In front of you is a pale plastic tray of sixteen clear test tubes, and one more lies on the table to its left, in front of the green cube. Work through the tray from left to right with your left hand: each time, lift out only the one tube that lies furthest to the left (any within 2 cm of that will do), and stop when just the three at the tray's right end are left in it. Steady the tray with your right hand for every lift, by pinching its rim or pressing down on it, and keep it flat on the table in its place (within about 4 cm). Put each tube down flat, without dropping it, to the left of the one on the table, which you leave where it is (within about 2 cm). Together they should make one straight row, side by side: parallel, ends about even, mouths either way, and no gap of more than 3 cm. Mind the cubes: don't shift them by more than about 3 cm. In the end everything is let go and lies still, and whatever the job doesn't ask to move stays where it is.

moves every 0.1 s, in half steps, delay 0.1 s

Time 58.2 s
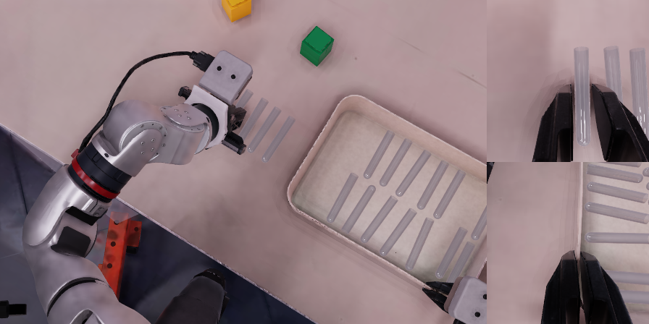C575 R558719269436564542545487588004e577683205 L499728330540581544583488446016e451690283

L494474497
L495438498
L497436499
L497458502
L505484493499498498500
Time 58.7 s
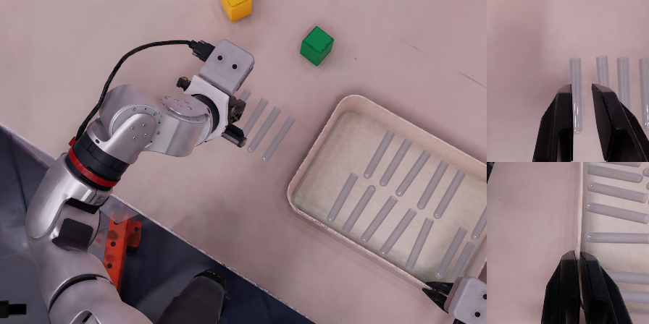C575 R558719269436564542545487588004e577683205 L499721330538582543584490446016e452688285

L518486488503496498500
L543480474506494494508
L560476464510494492508
L556480464508494493505
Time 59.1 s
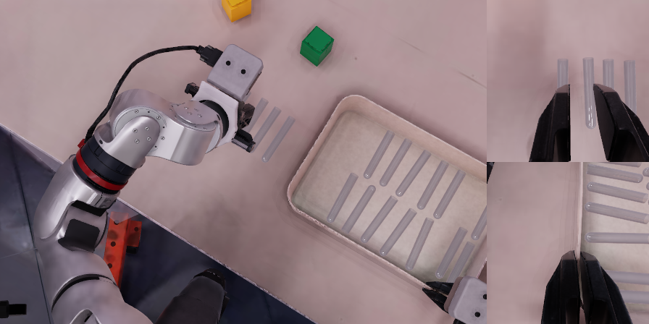C575 R558719269436564542545487588004e577683205 L503718327538581546585490448020e454690285

L556480464509494495500
L561480462509494495500
L557482463508496493500
L557486462507496496500
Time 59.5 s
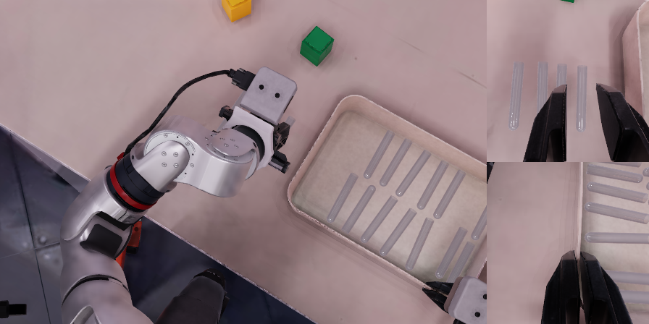C575 R558719269436564542545487588004e577683205 L512716321538577551586490451023e460694284

L557488459507496496500
L554490461506496499500e537508500
L551498460506496499500e536506498
L551504460505496502500
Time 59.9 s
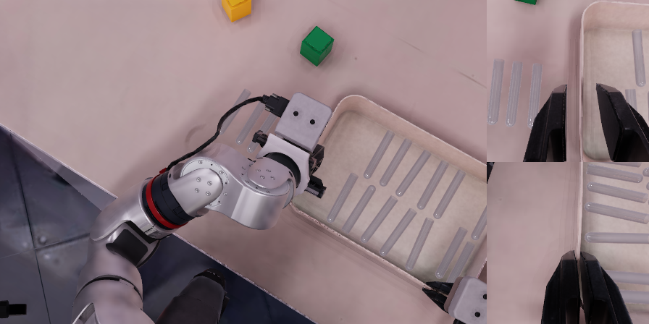C575 R558719269436564542545487588004e577683205 L523714313540575553587488452023e469698283

L552506457
L539508467
L528514473
L525514475
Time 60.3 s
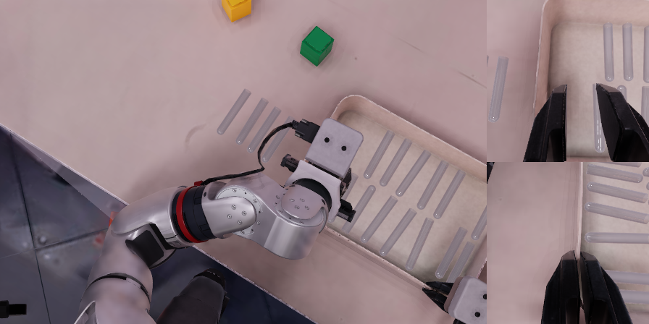C575 R558719269436564542545487588004e577683205 L531715306539574555588489453023e474698283

L518508483
L512512489498500501500
L509512491
L505512493497502502500
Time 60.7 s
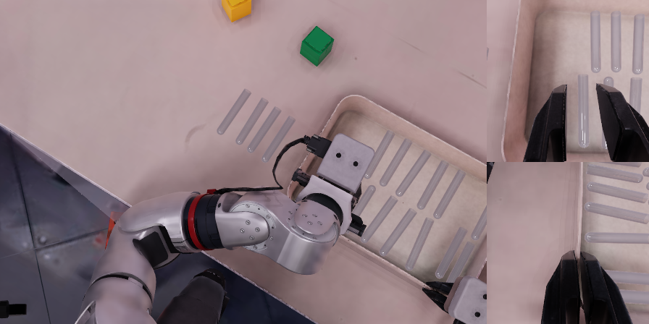C575 R558719269436564542545487588004e577683205 L534717303538575554588489453023e476698283

L506512490
L503510494
L502512495497502502500
L500514496
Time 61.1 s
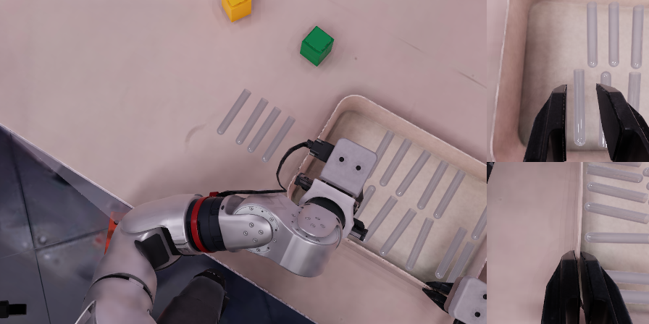C575 R558719269436564542545487588004e577683205 L535719302539576553587489452023e476698283

L500512496
L501508497
hold
hold
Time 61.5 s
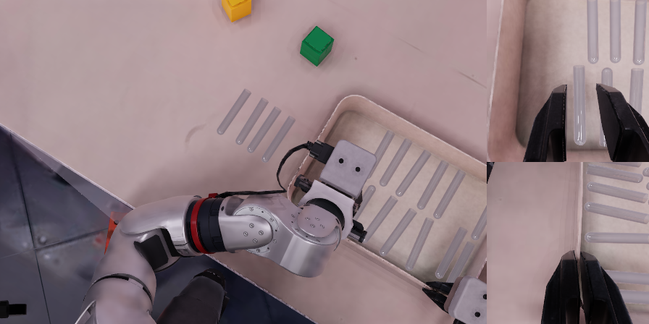C575 R558719269436564542545487588004e577683205 L535720302538577551587489452023e476699282

hold
hold
L498514497501502502500
L497530495
L500538496
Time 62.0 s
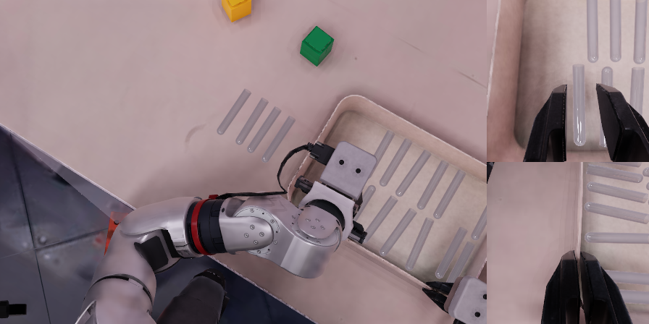C575 R558719269436564542545487588004e577683205 L535722301539577551587489452023e475699282

L502536499
L503526501
L500518500
L500510500
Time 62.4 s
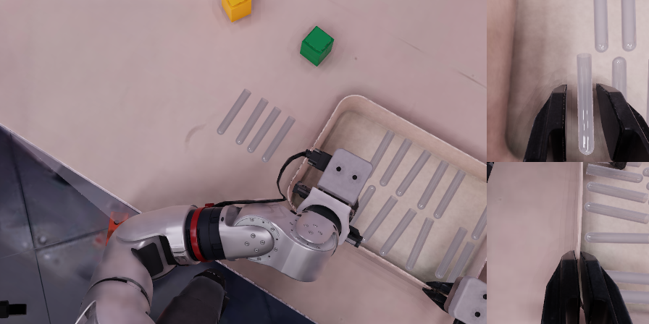C575 R558719269436564542545487588004e577683205 L535727301538576552587490452023e474701280

L498510497
L497510495497502502477
L497510495497502502477
L499510494497504502489
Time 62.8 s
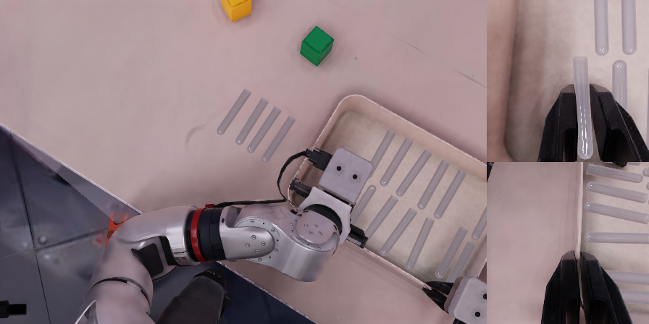C575 R558719269436564542546487588004e577683205 L535727302538576553587489452011e474701280

L499508494498502501489
L499508494497502502489
L495472496
L493436495
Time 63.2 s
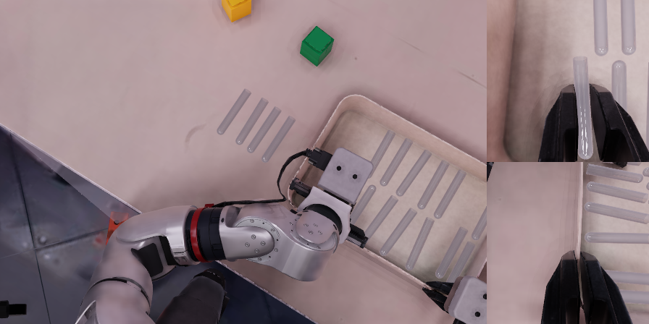C575 R558719269436564542546487588004e577683205 L535727302538576553587490452011e474700280

L496434497
L500458496
L496474505502502499490
L494468515505502497490
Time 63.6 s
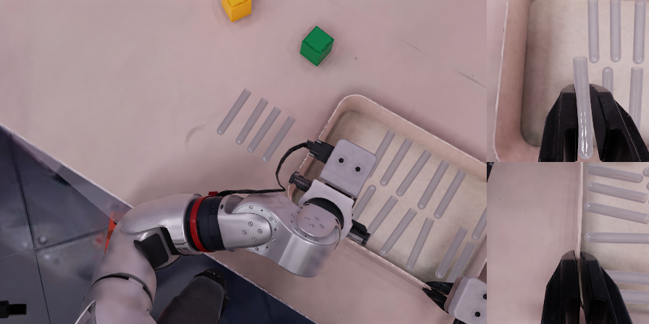C575 R558719269436564542546487588004e577683205 L534719302538577552587490451011e475698283

L478468531506502494490
L461470545503502494490
L455472550504502495490
L452482545502504495490
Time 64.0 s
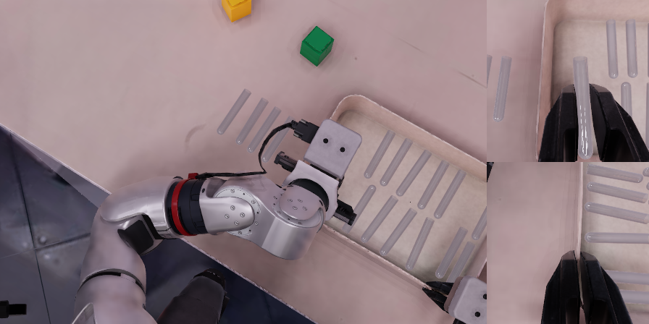C575 R558719269436564542545487588004e577683205 L529714309539574555587491451011e470694287

L447490545500506496490
L446492546
L447498545
L443508545497502499490
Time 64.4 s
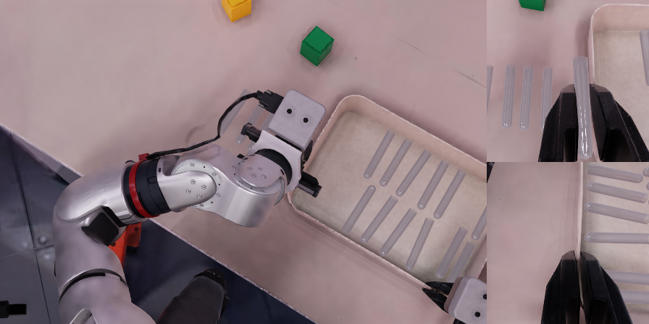C575 R558719269436564542545487588004e577683205 L519714316541573554585490449011e459689287

L441510546
L441510551498502501490
L439512550
L439514550e470490487
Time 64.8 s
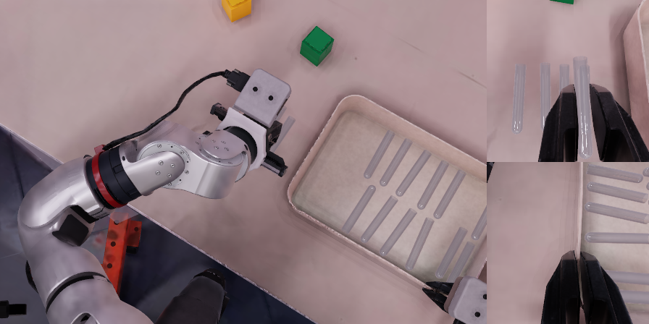C575 R558719269436564542545487588004e577683205 L510717323542575551584489447011e451686286

L459506534500500500490e485502490
L467502532
L466502530
L462504530
